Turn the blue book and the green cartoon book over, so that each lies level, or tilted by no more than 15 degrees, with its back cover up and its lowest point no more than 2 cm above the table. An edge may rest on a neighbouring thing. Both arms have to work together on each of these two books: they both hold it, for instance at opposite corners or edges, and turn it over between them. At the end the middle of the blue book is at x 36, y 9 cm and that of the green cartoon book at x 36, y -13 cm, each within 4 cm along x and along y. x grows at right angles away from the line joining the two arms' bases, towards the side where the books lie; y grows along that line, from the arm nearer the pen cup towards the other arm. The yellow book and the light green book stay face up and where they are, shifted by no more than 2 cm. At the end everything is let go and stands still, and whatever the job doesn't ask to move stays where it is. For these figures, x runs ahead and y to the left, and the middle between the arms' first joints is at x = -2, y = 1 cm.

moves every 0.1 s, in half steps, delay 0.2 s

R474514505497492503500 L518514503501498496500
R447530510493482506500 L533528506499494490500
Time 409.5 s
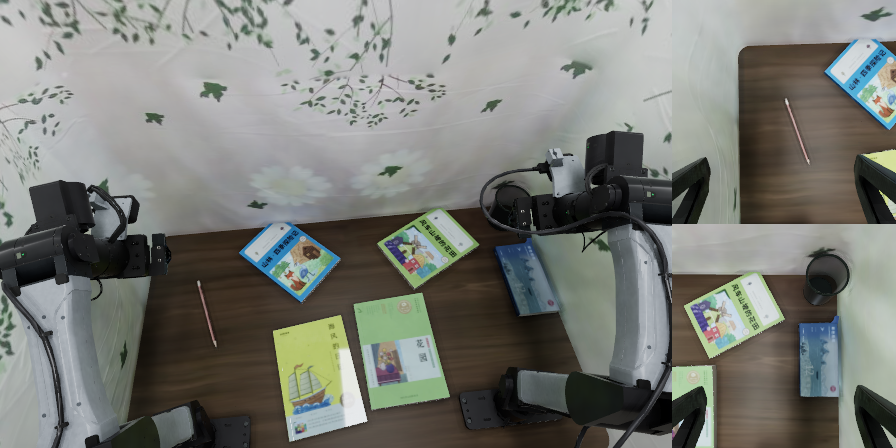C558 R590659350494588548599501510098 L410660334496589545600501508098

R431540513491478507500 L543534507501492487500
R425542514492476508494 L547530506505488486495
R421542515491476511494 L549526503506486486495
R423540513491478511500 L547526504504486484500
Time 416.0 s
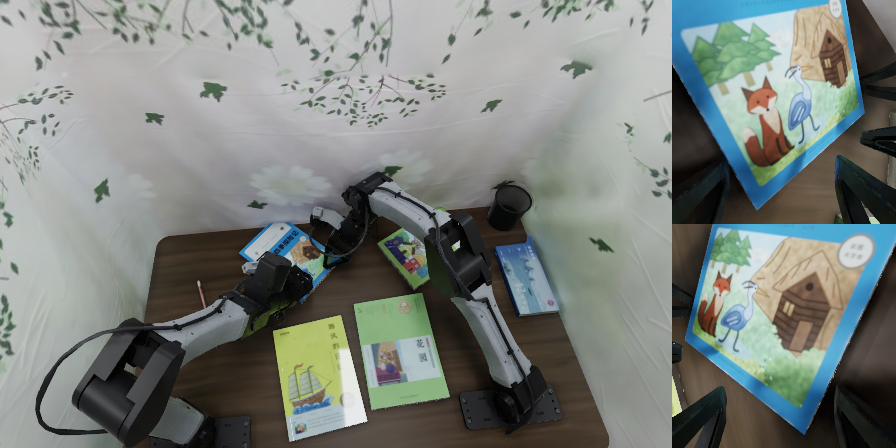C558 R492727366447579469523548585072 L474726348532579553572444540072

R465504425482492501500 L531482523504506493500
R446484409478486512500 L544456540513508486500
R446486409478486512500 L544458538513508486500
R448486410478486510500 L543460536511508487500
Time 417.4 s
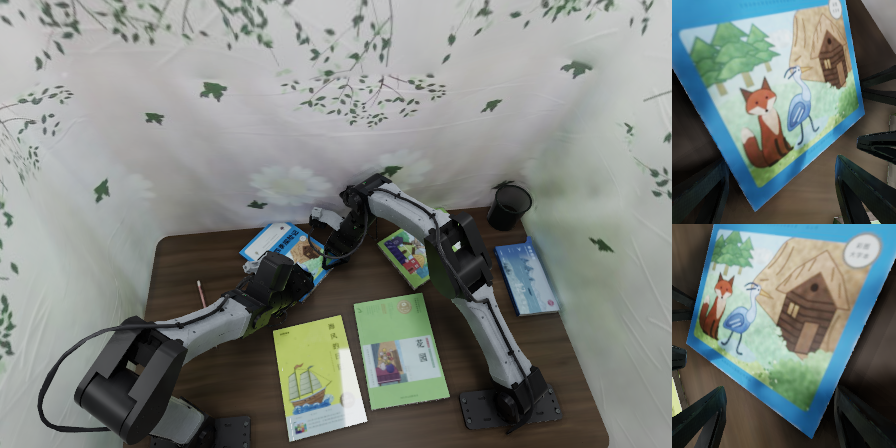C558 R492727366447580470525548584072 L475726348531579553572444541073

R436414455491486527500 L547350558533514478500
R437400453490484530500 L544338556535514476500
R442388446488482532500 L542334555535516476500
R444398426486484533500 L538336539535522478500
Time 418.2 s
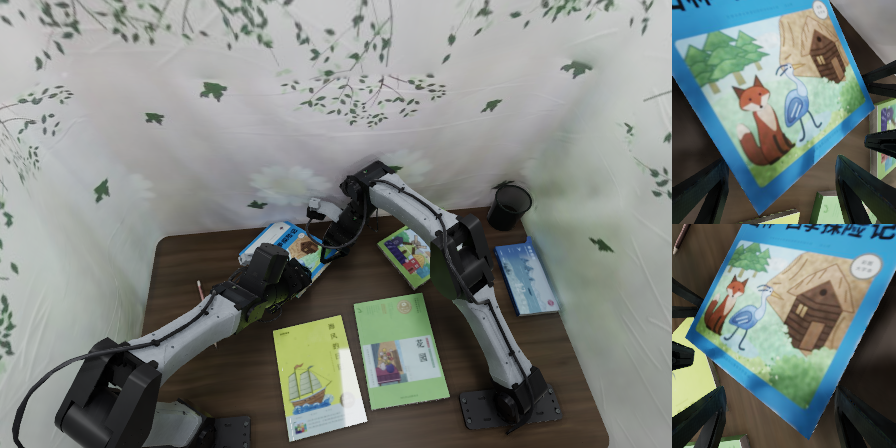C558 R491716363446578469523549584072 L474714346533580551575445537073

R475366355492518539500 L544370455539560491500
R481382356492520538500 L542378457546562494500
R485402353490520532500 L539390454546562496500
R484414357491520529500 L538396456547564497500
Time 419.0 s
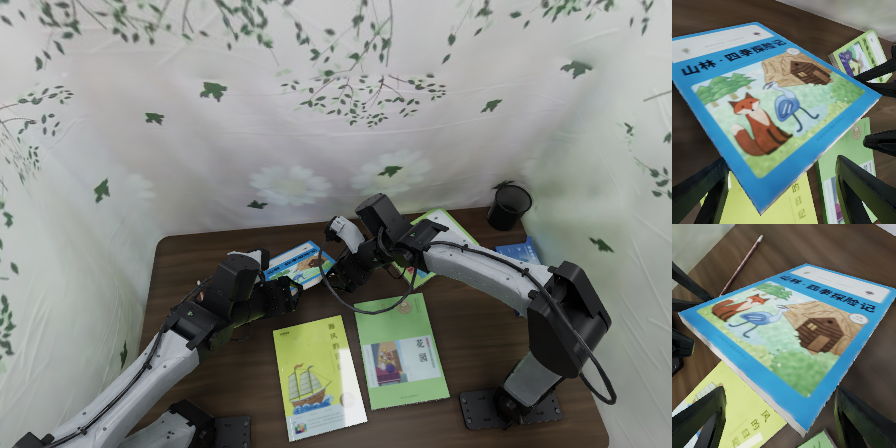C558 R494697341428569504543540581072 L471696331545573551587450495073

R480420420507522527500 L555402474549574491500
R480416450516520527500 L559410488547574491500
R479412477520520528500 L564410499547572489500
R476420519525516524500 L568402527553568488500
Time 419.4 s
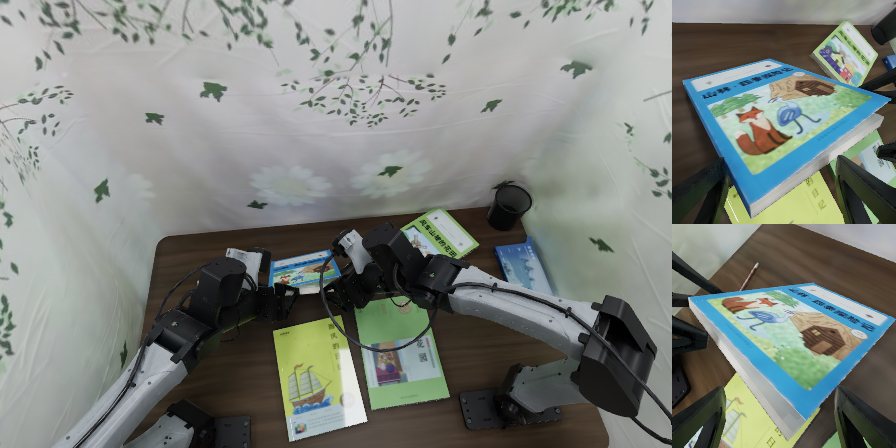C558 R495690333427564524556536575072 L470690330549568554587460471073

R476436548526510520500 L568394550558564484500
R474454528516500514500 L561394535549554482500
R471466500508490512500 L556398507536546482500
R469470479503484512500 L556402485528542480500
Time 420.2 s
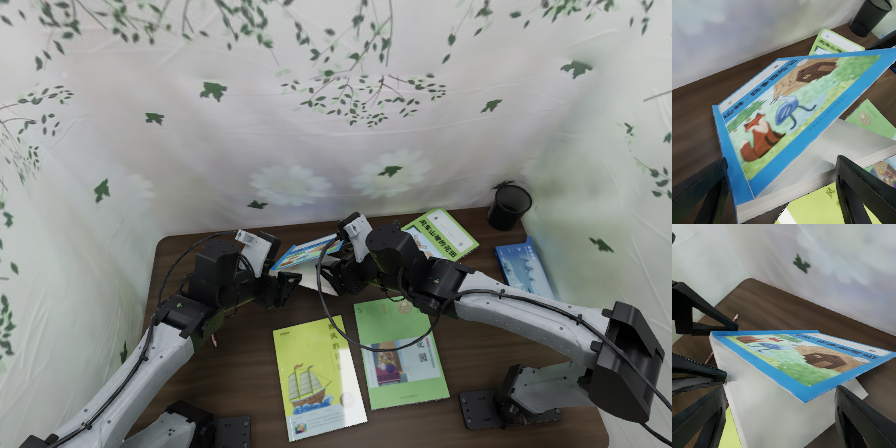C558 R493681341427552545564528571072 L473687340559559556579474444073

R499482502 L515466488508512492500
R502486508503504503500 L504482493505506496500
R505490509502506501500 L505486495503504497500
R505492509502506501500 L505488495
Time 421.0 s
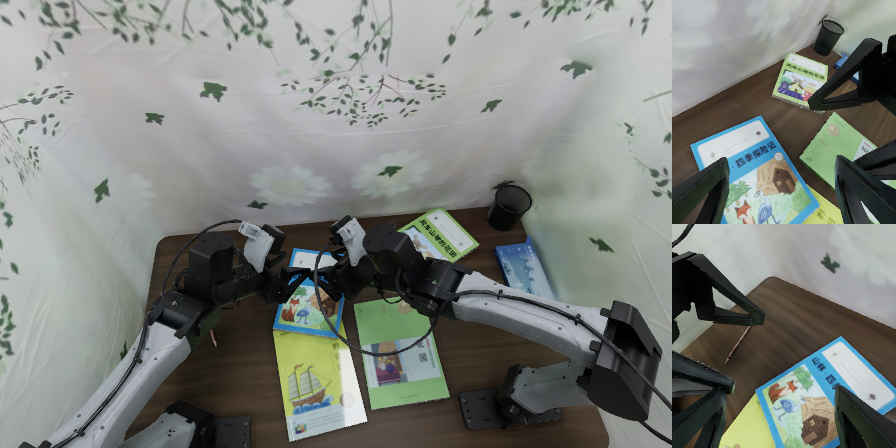C558 R490679338422549539557531576072 L478678339568550553570474434072

R506498507 L505494495
R511520509489512497494 L497518503486504502495
R518546514477518492494 L489544511472504505495
R524568518466524489494 L481568522463504510495
R527584522459528486500 L471588531461500515500
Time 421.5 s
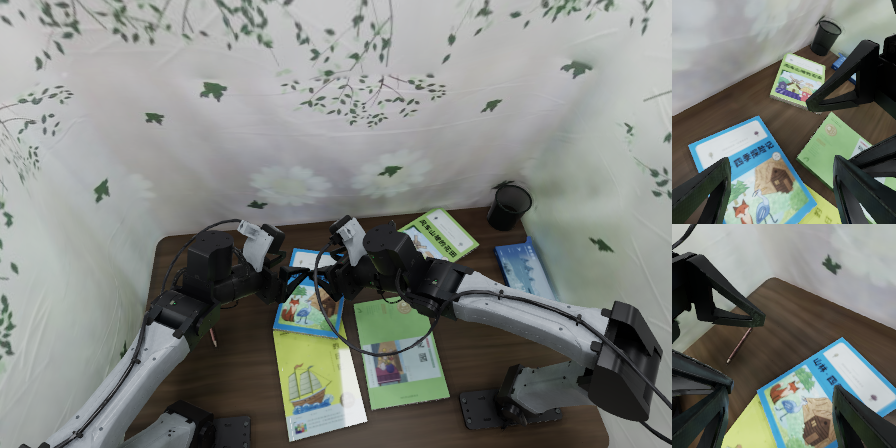C558 R490679337422550538558532575068 L478677338570551550569471433069

R530586525455530487500 L461594538462496521495
R531578523456530489500 L452596544463492525500
R528574519456530491494 L448600545464492527495
R525574516454528492494 L446600544464492528500
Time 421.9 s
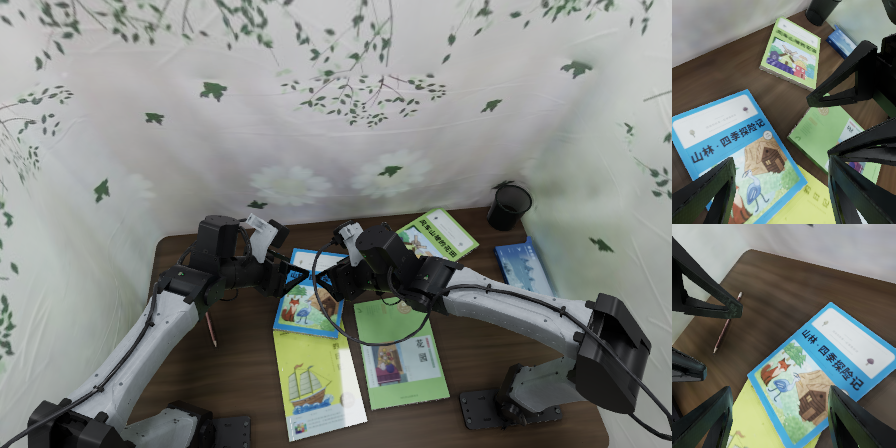C558 R493690339431563535568540561064 L477686340571562533565458437063

R524576512454528490495 L447604540462494529500
R522576511452526492500 L446606538463494531500
R514552506465520495500 L454584527476494525500
R513550503468518496500 L454582521478494525494
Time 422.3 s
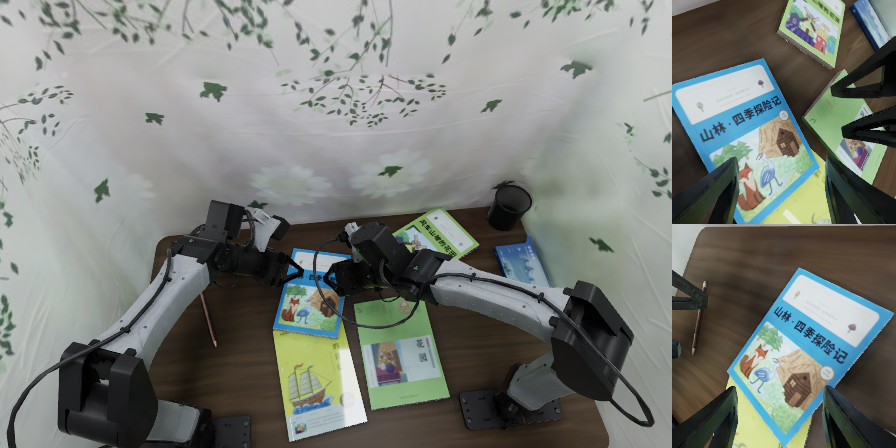C558 R497701341440574530578546542057 L474696345567572518568450446059

R513546501470516496500 L455578517476494527494
R515550502469516494500 L453586519472494528500
R515542500476514494500 L456578512478494527500
R510534499479512498494 L455572508482494526500
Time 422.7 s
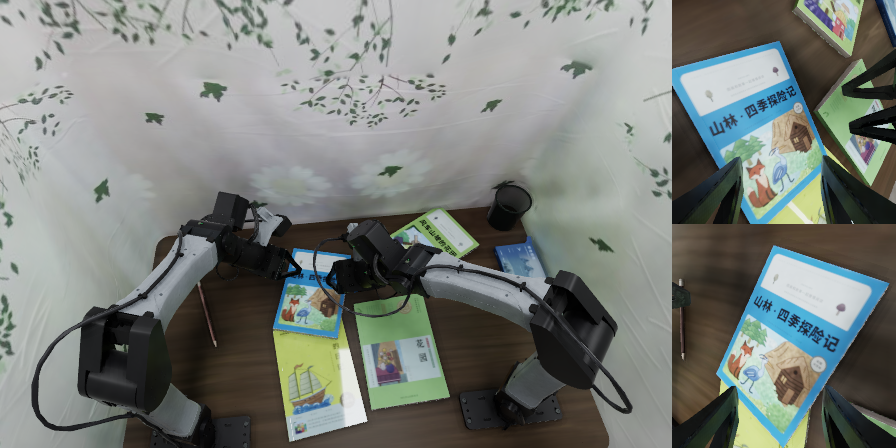C558 R498708342444580524582549529056 L472703348564576508569447452054

R508530500481512497494 L456568506484494525500
R510534499480512495500 L454570506482494526500
R512534499480510495500 L455572502483494528500
R512532499482510495500 L455568502485494527500
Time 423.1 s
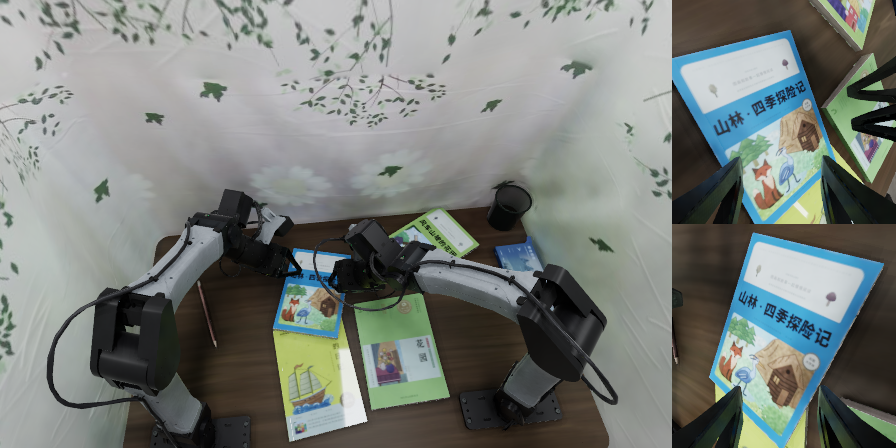C558 R498711342447582520584550522051 L472707349563578503570445455054

R512530499482510497500 L455568502485496527500
R510530499482510497500 L454568500483496528500
R512528499484508496500 L454566500485496527500
R512522497486506495500 L456560498488494524500
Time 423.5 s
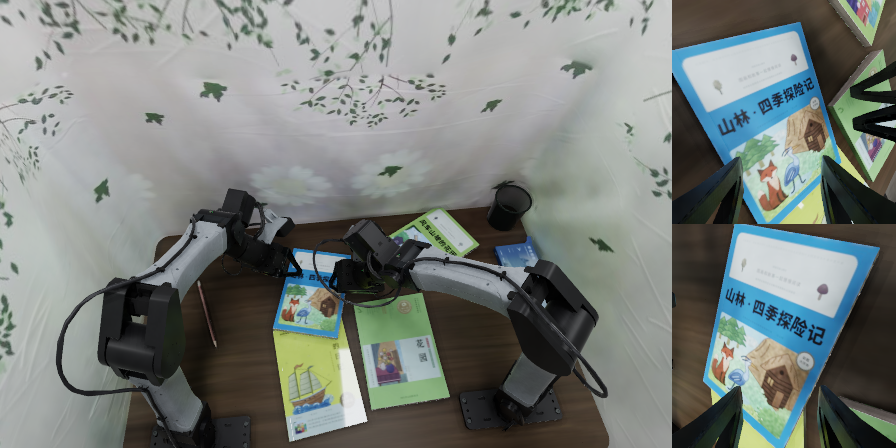C558 R499714342448584517585549516051 L472710350561579499571444457054

R512518497491506496500 L456552498490494524500
R510514499491506498500 L456550498490494524500
R510514499493504498500 L456550498490494524500
R510514499493504498500 L456552498492494523500
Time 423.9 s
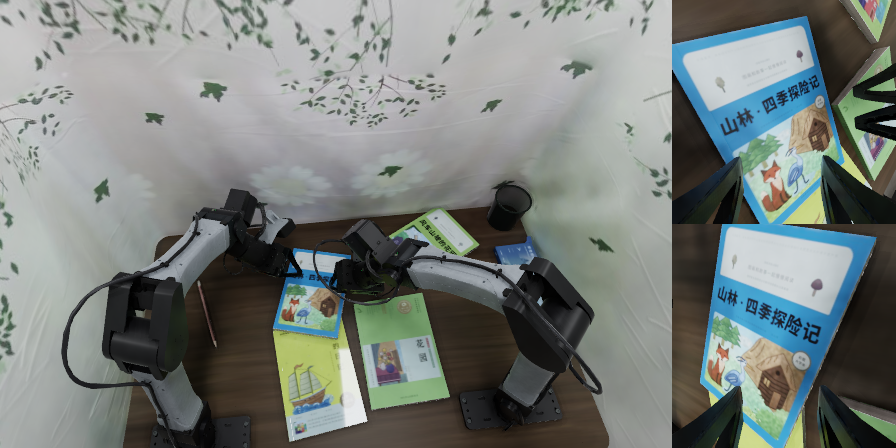C558 R499716342449585515586549513051 L471712350561580497571444458054

R510514499493504498500 L462546496493496521500
R510514497493504498500 L471534493495498518500
R507512496495502497500 L481524491495500514500
R505510496 L487518491496500509500
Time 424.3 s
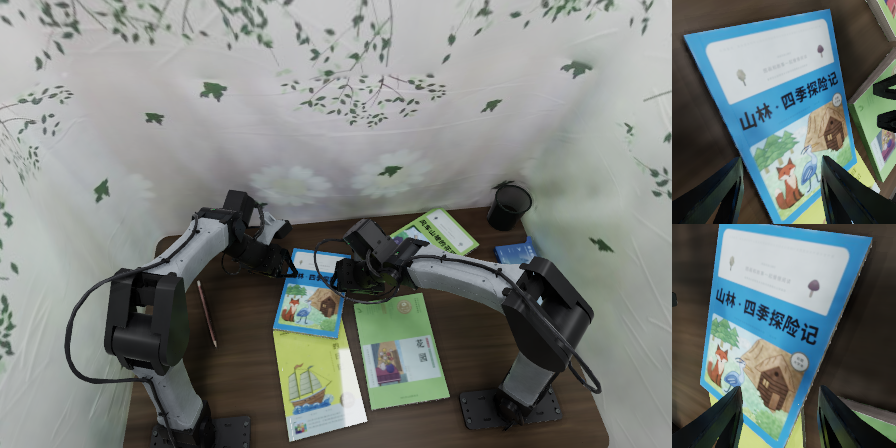C558 R499716343449585514586549512051 L468715351556582496575447461054

R505508496 L492512494
R503506497 L496508493
R503504497 L498504494
R503504497 L501502496
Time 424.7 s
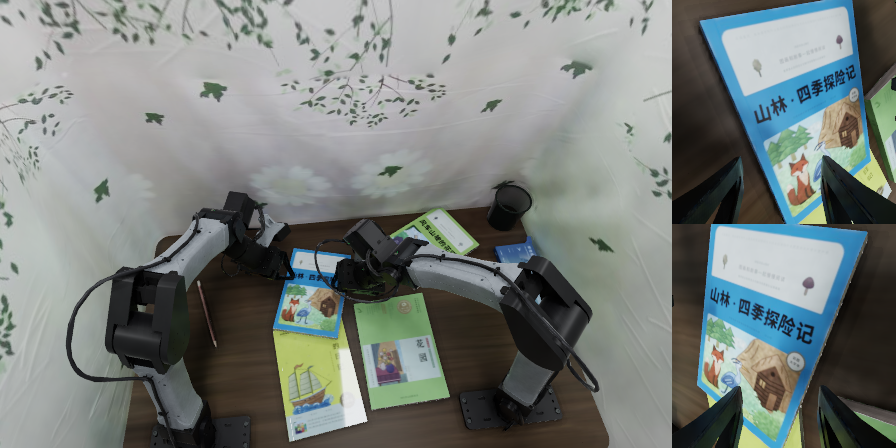C558 R499717342450586513587549510051 L466717350552585495578450461054

R503504497
R503504497
R503504497
R503504497
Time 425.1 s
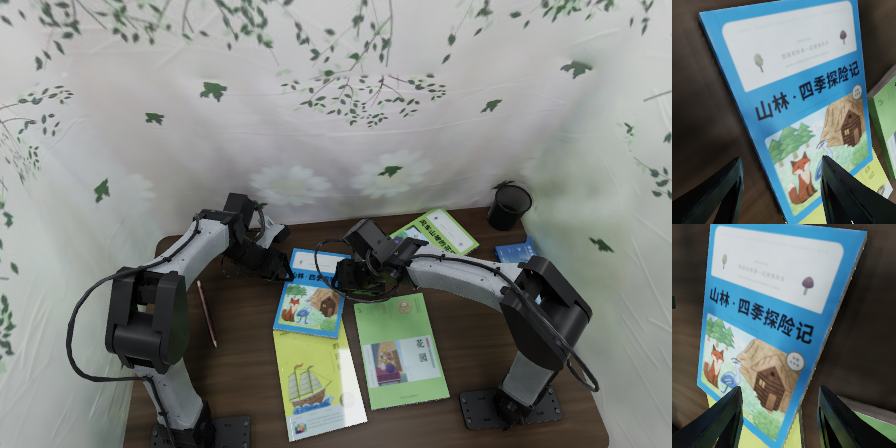C558 R500717342450586513587549510051 L466718350552585495578450462054

R501504498
R502502499
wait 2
R498516501 L501518502
R494530502 L499536502
R494542502 L501548502
R496546499 L501548502
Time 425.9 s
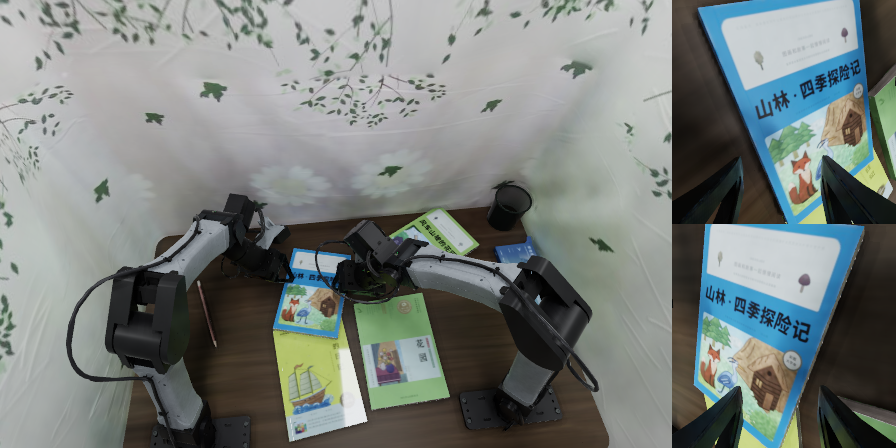C558 R500718342450586513587549510051 L466719349552585494578450462054

R492536500 L506536500
R488528501 L511526501
R488518501 L513518501
R492516500499502498500 L514514498500500500500
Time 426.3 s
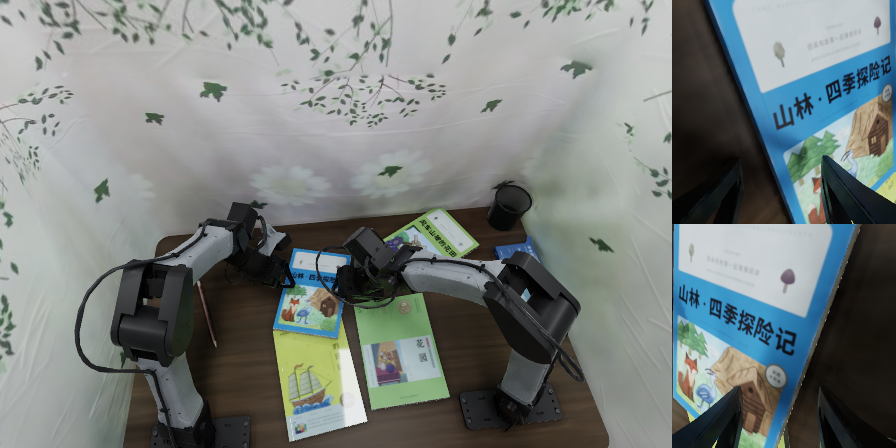C558 R500725342451586513587548510051 L465727349552585494578450462054

R493516498 L515516494497500503500
R493518498499500496500 L512520491495500505500
R484514496 L519522486495500505500
R478514494499498498500 L526524482493502504500
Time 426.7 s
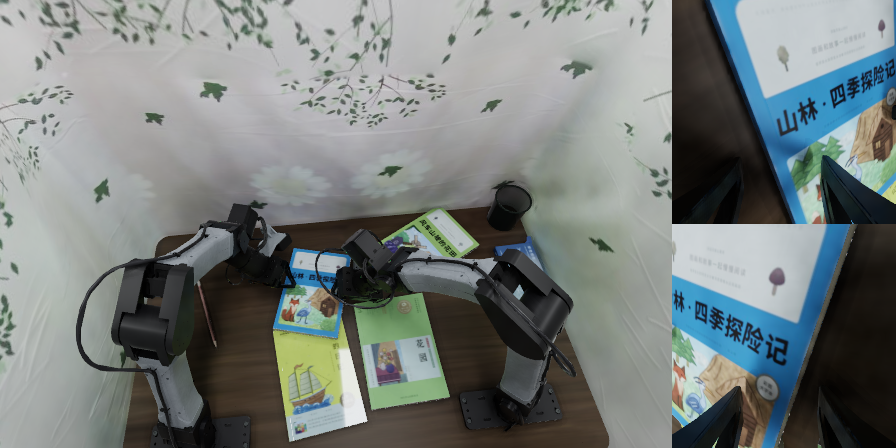C558 R499728343452587512587548508051 L466728350552585495578450463053

R468504496500496500500 L535518478494504502500
R462496496501494504500 L539514477493506498500
R450476499503492512500 L549500476495508491500
R438454502507492519500 L561486479495510483500
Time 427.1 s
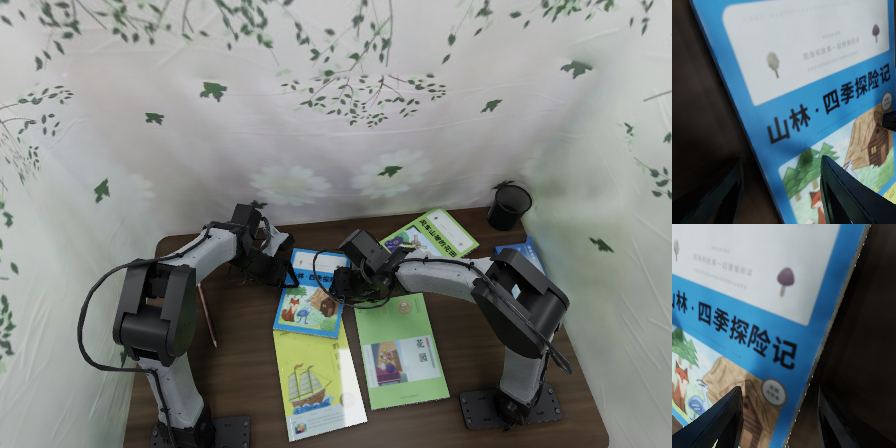C558 R498728343451586512587548509050 L468728349553585495578449462053

R443456503507492517500 L550486484496508485500
R445458503507492517500 L548486485496508485500
R445456503507492517500 L548486485496508486500
R447458502507490517500 L547486483496508486500
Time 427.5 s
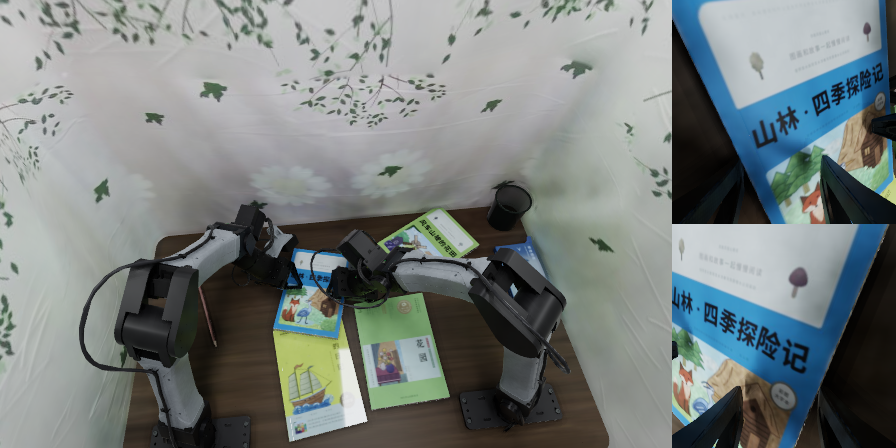C558 R496728343451586511587548508050 L470728349554584495577449462053

R445456503507490517500 L548486485496508486500
R445456503509490516500 L548486485496508485500
R445456503509490516500 L548486485496508486500
R447456502509490516500 L548486485498508486500
R442448514512490520500 L551468503501508481500
R437438526517490522500 L553452521504506478500
R433438537515484523500 L550450532506502478500
R430440548514480521500 L547450541506498478500
R427442557514468521500 L540452539506490476500
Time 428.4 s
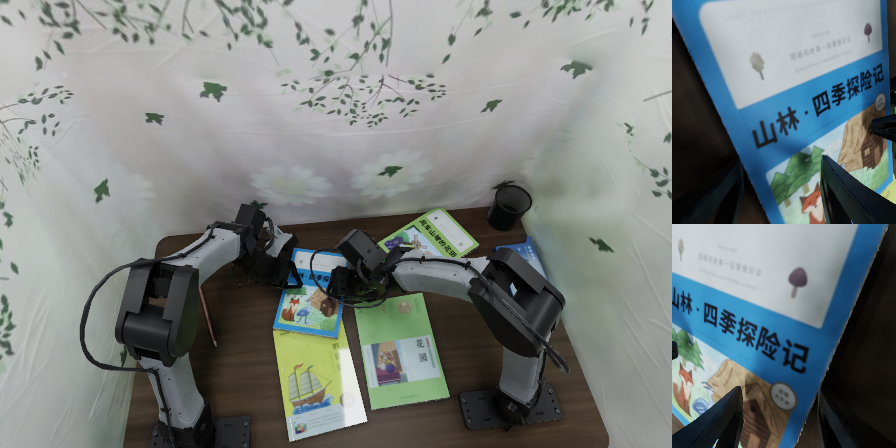C558 R496728343451586512587548508050 L470727350553585495577449462053

R425444560513458523500 L537454537504484476500
R423446559513450525500 L537456537504480476500
R423448552513446525500 L541456535502478477500
R423448536513448525500 L545458527501482475500
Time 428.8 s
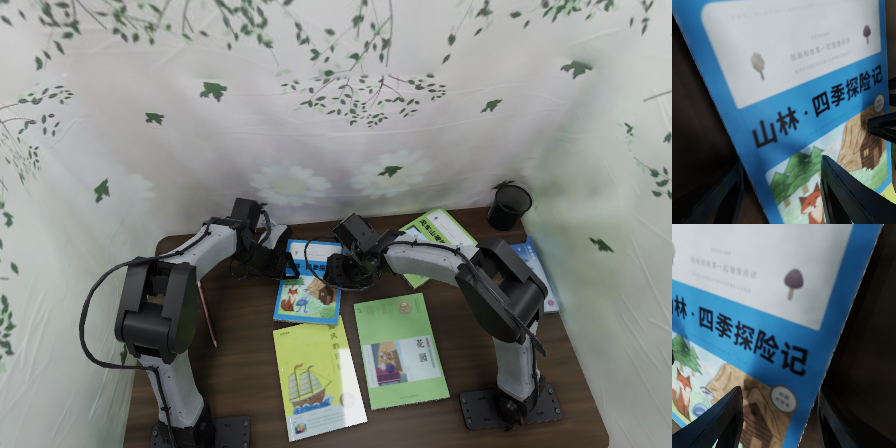C558 R494728352451587508587547513050 L467727356553585502581451469053

R425450521511452526500 L547460518499488475500
R453458509512466520500 L528468511500492484500
R481468505512480513500 L507476509502494491500
R502482499505486509500 L490492501499496496500
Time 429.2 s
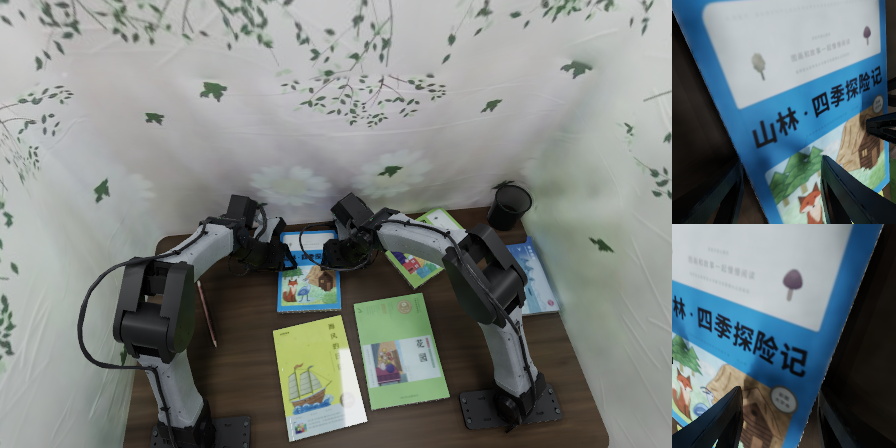C558 R493728360451587502584547525050 L466726361552585509585451480053

R520496497499492504500 L471506491494496502500
R515464473500492508510 L479474468497500497508
R513432451501492512510 L492440448502502491508
R507422434504492514516 L509420435509506487515
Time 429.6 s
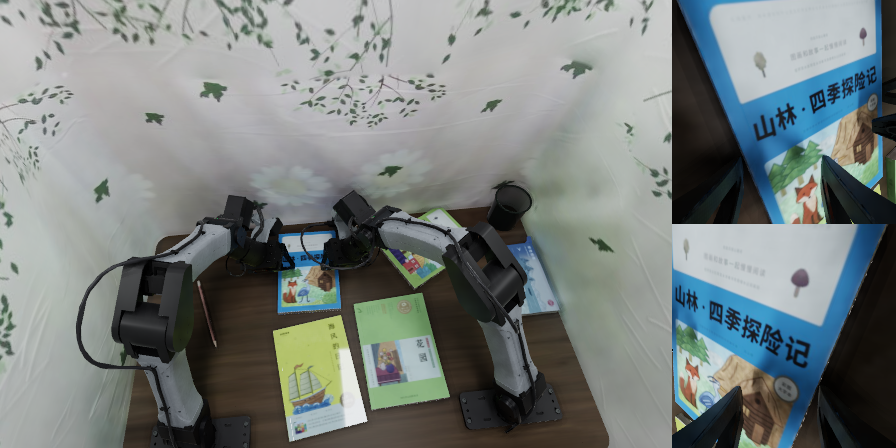C558 R493728360448586499582549529053 L464727360552585508585450484055

R497414435507492519511 L515420440513506486511
R487418437510494520505 L517434448513506486505
R483434453507494517500 L514456461509504489500
R485452459504496514511 L515470463508504492511
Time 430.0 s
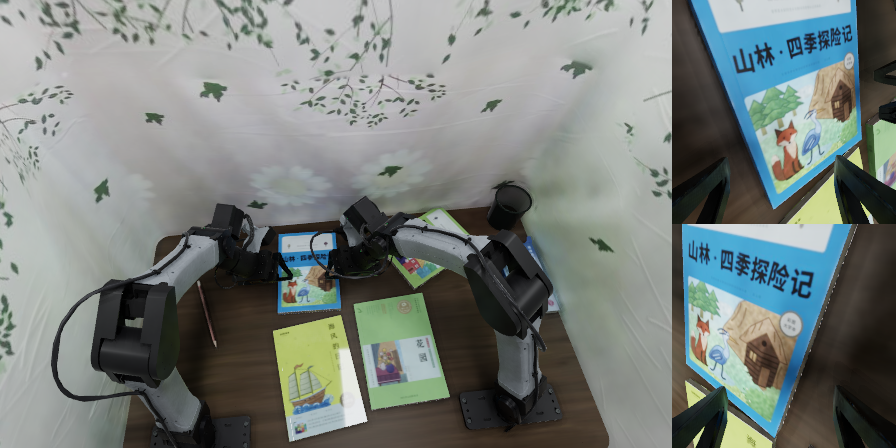C558 R498722351446584498580552530070 L463719349556583507582446483071

R487464462504496514511 L513478465506504492511
R487468462504496514506 L515478471508504492506
R487464466506496513500 L515478479511504493500
R486462473506498513500 L514478484511504493500
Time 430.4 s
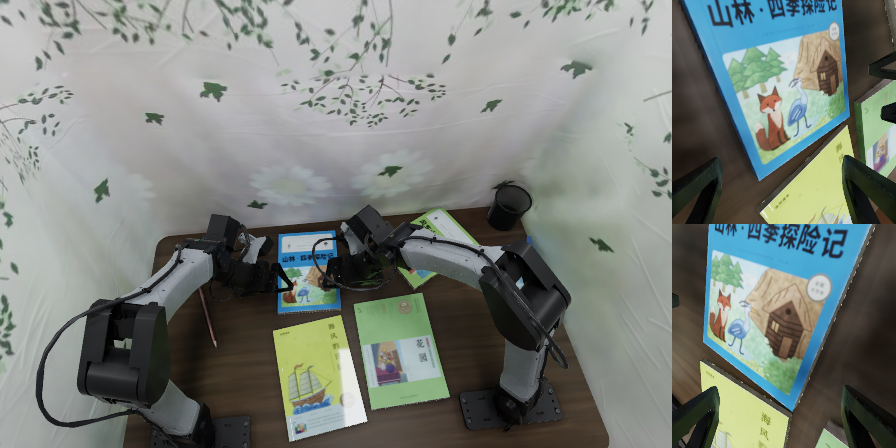C558 R498720345443582497578555531081 L463717342559581506580443483082

R487462475506498513500 L513478486509502493500
R487464477505496511500 L513478488509502493500
R487464477505496511500 L513480488509502493500
R485464477505496511500 L513480488509502495500
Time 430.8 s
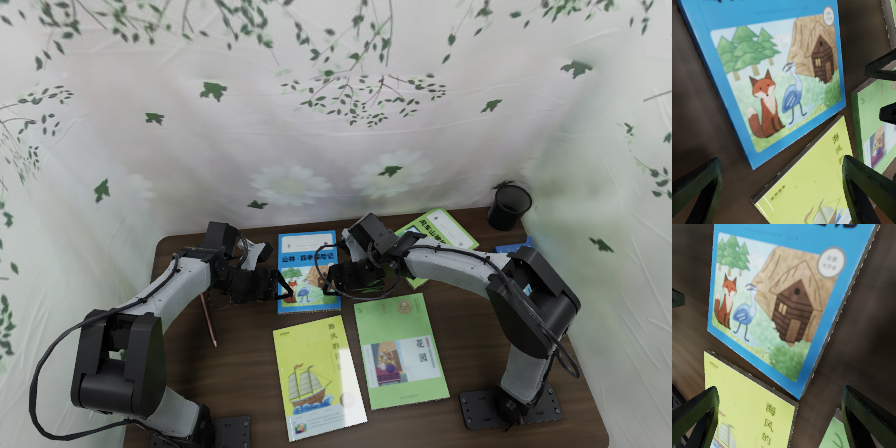C558 R498719341441581497576556531082 L464717338560579506579441483082

R485464483505496511500 L513480494509502495500
R485464490507498511500 L512478499509502495500
R486466494507498511500 L513480503507502496500
R488466493507498509500 L513480503507502496500
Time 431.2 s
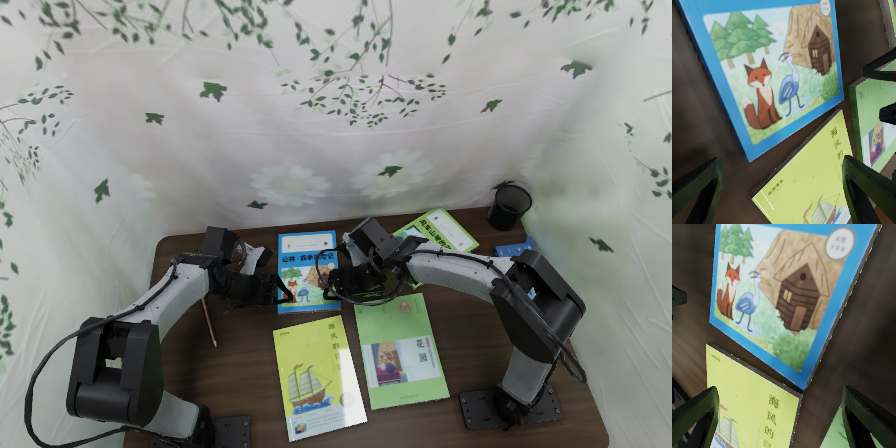C558 R498719338441580497576557532082 L464717336561579507578440482082

R486466495507496509500 L511480503508502498500
R486466495507496509500 L511480503508502498500
R489470497507498509500 L509484504508502498500
R491480498504498505500 L507490502
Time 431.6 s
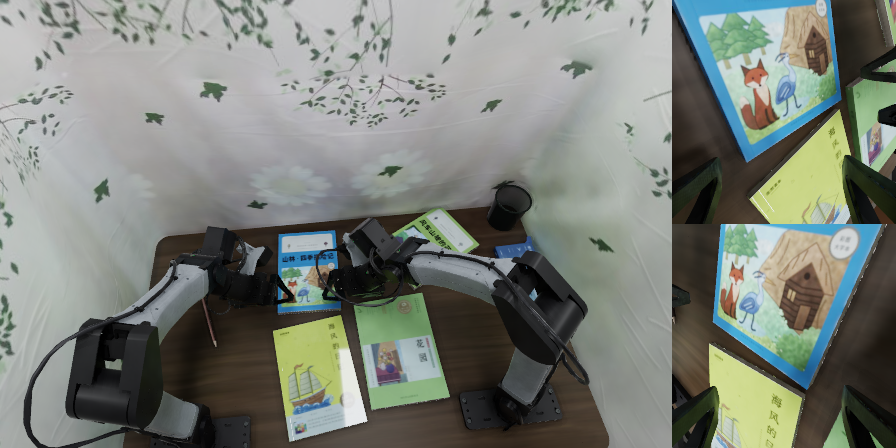C558 R497718338440580497575558532082 L464716336562578508578440481082

R496492499 L504496501
hold
hold
hold
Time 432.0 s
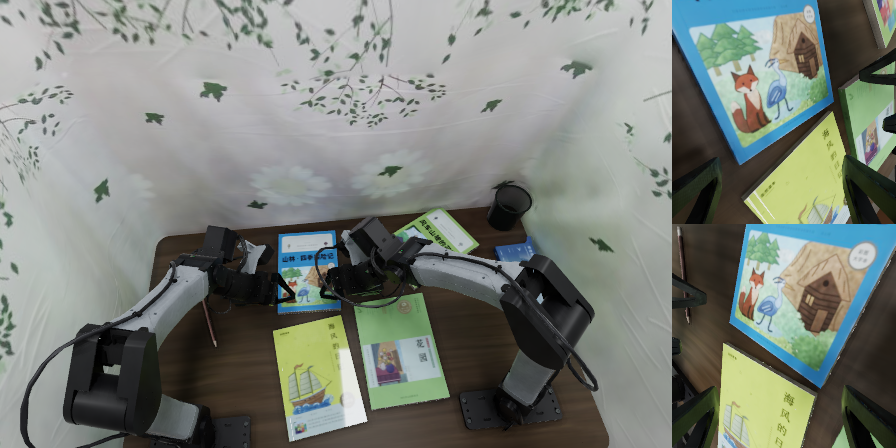C558 R496715338437578499573560534082 L465715336563577509577440479082

hold
hold
hold
hold
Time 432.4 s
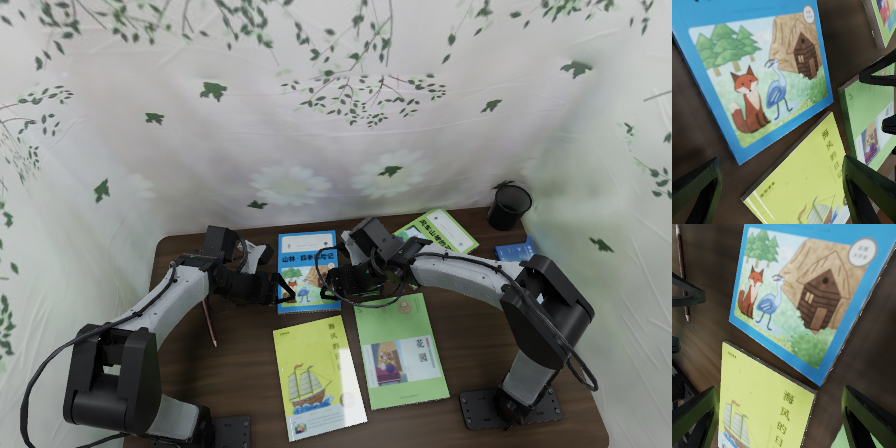C558 R496715337437578498573559534082 L465715336563577509577440479082

R491518505500504500500 L499522502500504500500
R485536506500508500500 L497538505500506500500
R488540503499508498500 L498540501496506501500
R505560496496506493500 L496550495492506502500
R514566496495506491500 L497548497496504501500
R516564498495504489500 L497542497
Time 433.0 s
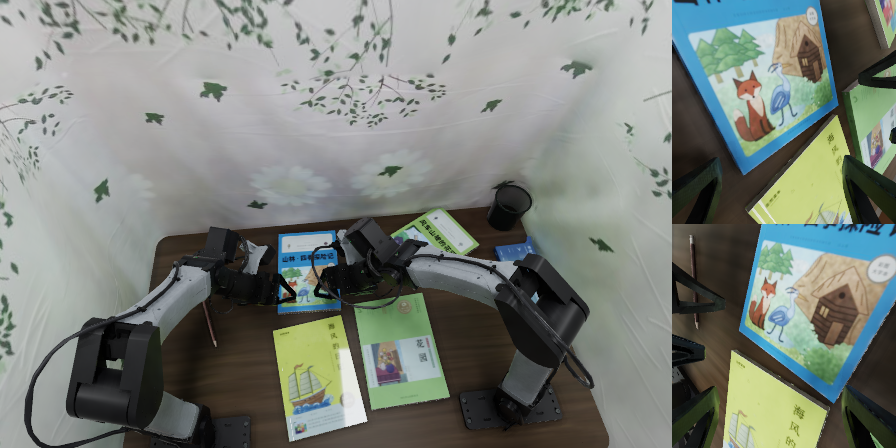C558 R492715338434575500570562535082 L466717337563577510577440477082

R514560496495504489500 L500538494494502502500
R509554495497504490500 L503534495494502502500
R509550495498504492500 L504534493494502502500
R512552492495504489500 L504532491492502502500
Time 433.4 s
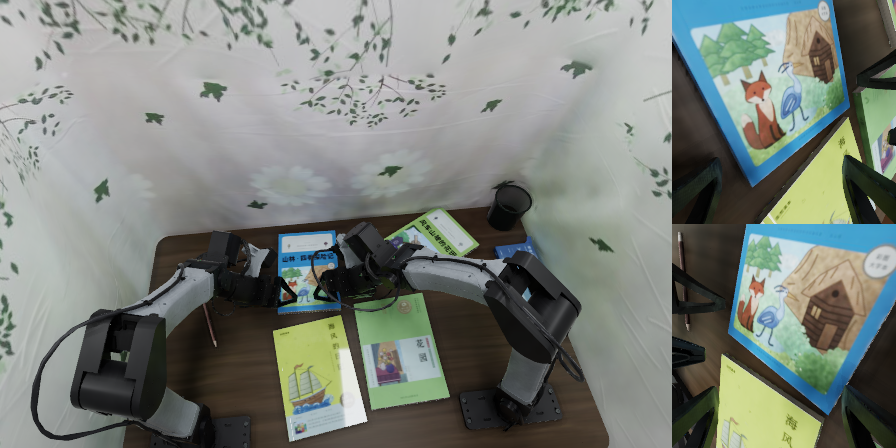C558 R492719339434575500571562534082 L466722338563577510576440476082

R515552494494504487500 L504530491490500503500
R517552493494504487500 L504530491489500505500
R519552493496506486500 L501532489489498505500
R519550493496506486500 L497530490489498507500
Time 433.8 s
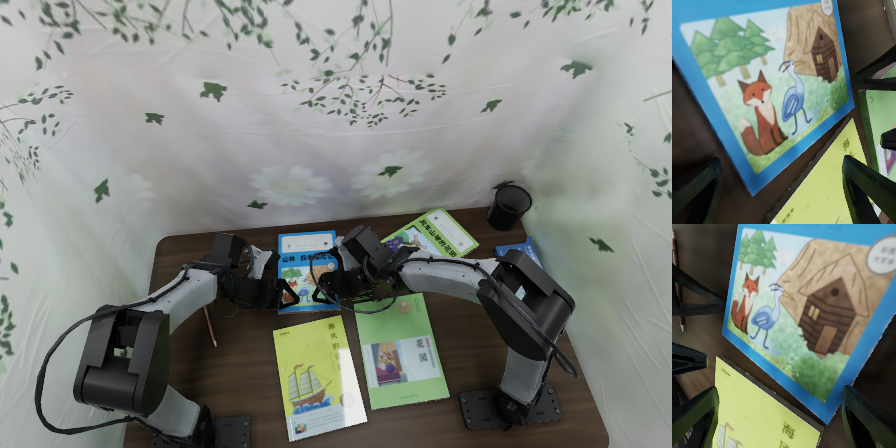C558 R491722338435576500571562533082 L467724337563577509576440475082

R518550491496504486500 L494528493491498507500
R518548491496504486500 L494524493491498507500
R518548491496504486500 L494524493493498506500
R518548491494504487500 L493524496493498506500
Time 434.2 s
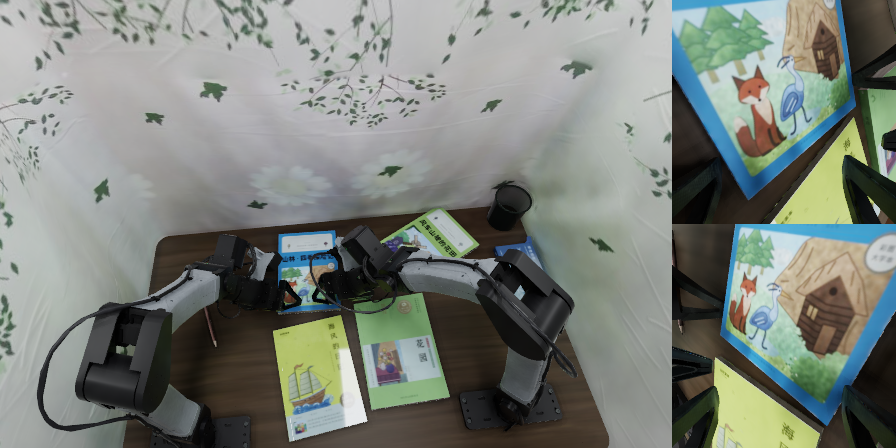C558 R491722338435576500572562533082 L468725337563577508576440476082

R518548491494504487500 L492524494493498506500
R518548491497502488500 L492524494493500506500
R518548491497502488500 L494524493493500506500
R518548491496502486500 L494524493493500506500
R520554490494504487500 L494530493491498507500
R520560488494502487500 L493534491491500507500
R520566488494502487500 L493540489491500507500
R521570486494502485500 L491544488491500507500
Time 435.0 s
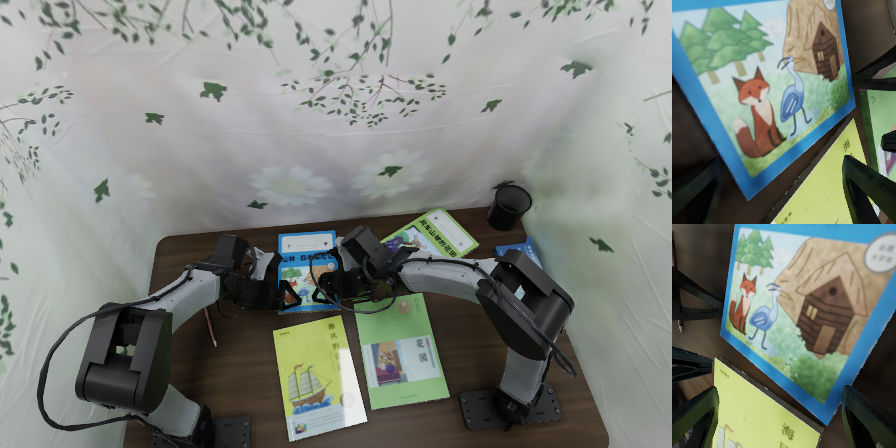C558 R491722338435576500572562532082 L468724337564577508576440476082

R523570485494502485500 L490544486490500509500
R523570485494502485500 L490544486490500509500
R523570485494502485500 L490544486490500509500
R523570485494502485500 L490544486490500509500
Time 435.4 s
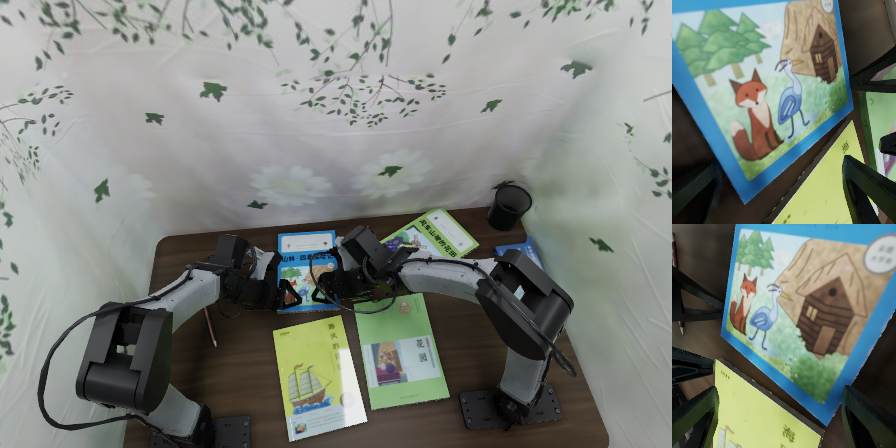C558 R491722339434575500571562532082 L468724337564576509576439476082

R525570485493502483500 L490544486490500509500
R523570485493502483500 L490544486490500509500
R523570485494502485500 L490544486492502508500
R523570485494502485500 L490544486492502508500
R518540489494502487500 L492536488492502508500
R512512492497500490500 L491528490492500508500
R509496495498500492500 L491522490494500508500
R513488501 L493522489494502508500
R517478510506502500500 L492524492494500508500
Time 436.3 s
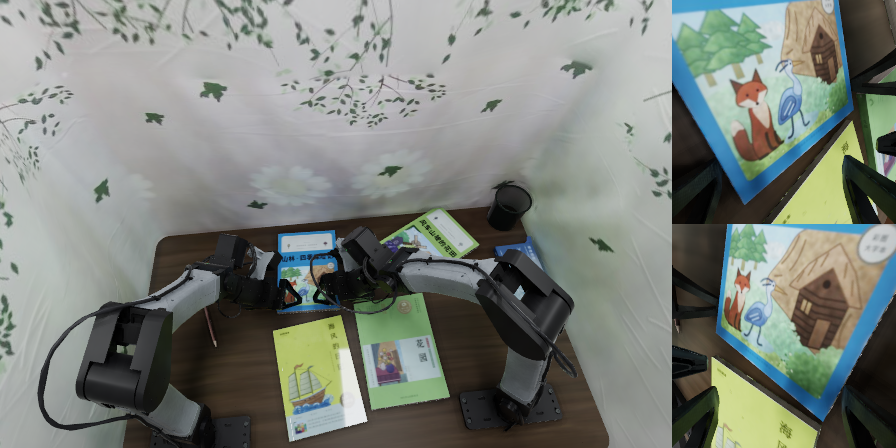C558 R492723337436577499573561531082 L468724337564576509576439477082

R517492510506500500500 L492524492494500508500
R513504509507500502500 L492524492494500508500
R514520506 L491524490494502508500
R519530503503502497500 L493524489494502508500
